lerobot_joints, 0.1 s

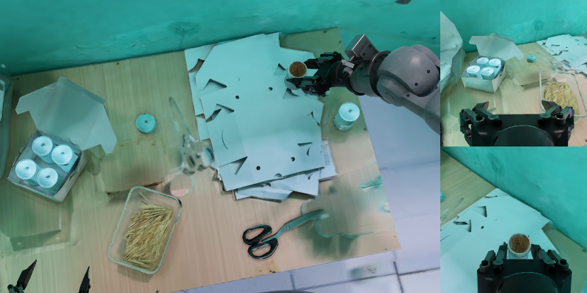R joints 27 41 -78 82 79 -29 -13, 642 -157 90, 45 46 -77, 71 -70 0, 41. L joints 109 -80 -75 -135 -13 33 45, 303 344 125, 79 -20 -57, -25 -97 -2, 97. Camera 170 70 1128, 30 -4 -95, -14 -99 0
{"right_j1.pos": 26.9, "right_j2.pos": 41.0, "right_j3.pos": -77.6, "right_j4.pos": 81.6, "right_j5.pos": 78.9, "right_j6.pos": -29.0, "right_j7.pos": -12.7, "right_grip.pos": 43, "left_j1.pos": 109.1, "left_j2.pos": -80.3, "left_j3.pos": -75.2, "left_j4.pos": -135.2, "left_j5.pos": -13.2, "left_j6.pos": 33.4, "left_j7.pos": 45.2, "left_grip.pos": 100}

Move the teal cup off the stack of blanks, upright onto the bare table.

{"right_j1.pos": 27.7, "right_j2.pos": 35.1, "right_j3.pos": -77.7, "right_j4.pos": 89.9, "right_j5.pos": 79.1, "right_j6.pos": -29.9, "right_j7.pos": -10.1, "right_grip.pos": 30, "left_j1.pos": 109.1, "left_j2.pos": -80.3, "left_j3.pos": -75.2, "left_j4.pos": -135.2, "left_j5.pos": -13.2, "left_j6.pos": 33.4, "left_j7.pos": 45.2, "left_grip.pos": 100}
